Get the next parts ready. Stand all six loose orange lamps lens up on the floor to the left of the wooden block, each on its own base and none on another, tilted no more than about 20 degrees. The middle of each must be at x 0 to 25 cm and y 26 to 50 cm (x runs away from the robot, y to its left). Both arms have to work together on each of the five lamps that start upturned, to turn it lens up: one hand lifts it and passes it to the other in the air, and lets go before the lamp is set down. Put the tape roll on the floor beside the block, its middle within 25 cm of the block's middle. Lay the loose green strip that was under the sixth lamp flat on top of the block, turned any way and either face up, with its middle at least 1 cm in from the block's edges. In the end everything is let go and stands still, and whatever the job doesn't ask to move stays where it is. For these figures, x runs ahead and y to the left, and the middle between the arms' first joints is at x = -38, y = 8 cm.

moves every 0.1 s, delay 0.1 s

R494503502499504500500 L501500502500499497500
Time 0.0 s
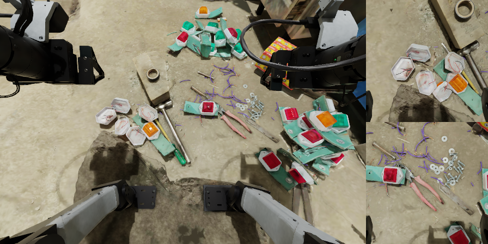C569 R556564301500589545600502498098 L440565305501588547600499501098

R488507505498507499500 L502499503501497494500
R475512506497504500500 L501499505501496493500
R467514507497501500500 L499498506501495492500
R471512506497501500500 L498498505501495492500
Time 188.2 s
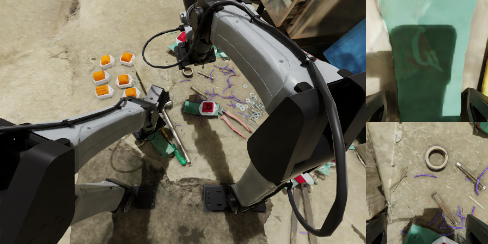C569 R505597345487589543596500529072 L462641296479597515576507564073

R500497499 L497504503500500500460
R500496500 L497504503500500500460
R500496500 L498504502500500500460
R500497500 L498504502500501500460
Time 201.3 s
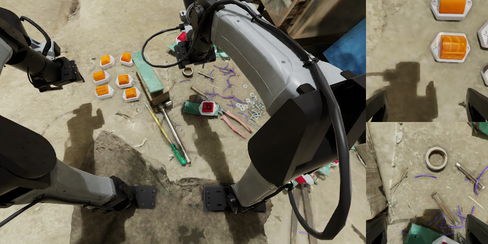C569 R505596345487589544596500529072 L402602326486594531592500539071

L500498502
hold
L501502501
L501502501
L501502501
L501502501
L501502501
L501502501
L501502501
L501502501
L501502500
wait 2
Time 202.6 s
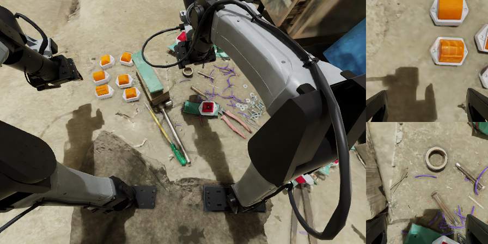C569 R505596345487589544596500529072 L402601327486593534592500538071

hold
hold
hold
hold
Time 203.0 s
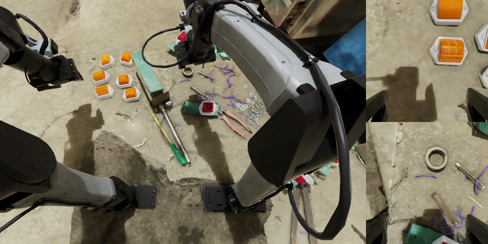C569 R505596345487589544596500529072 L402601327486593534592500538071

hold
hold
hold
hold
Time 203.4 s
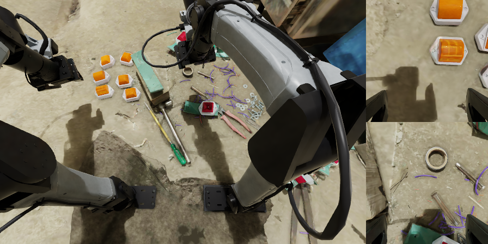C569 R505596345487589544596500529072 L402601327486593534592500538071

hold
hold
hold
hold
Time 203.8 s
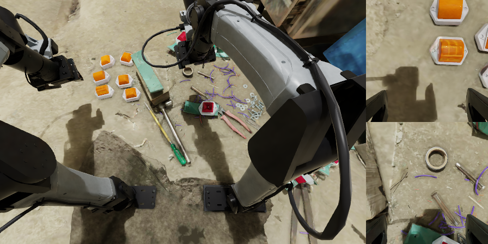C569 R505596345487589544596500529072 L402601327486593534592500538071

done
